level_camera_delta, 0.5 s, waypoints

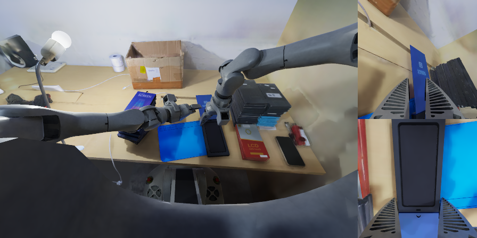R 174 586 510, -1 98 21, -100 0 -7, 104. L 99 556 592, 65 44 62, 62 -77 -11, 40. Base. Head 0 47. Camera 624, 0 73 68, 100 0 0

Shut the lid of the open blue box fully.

R500500500500500500496 L503512502500500499501 B500500500 E500500
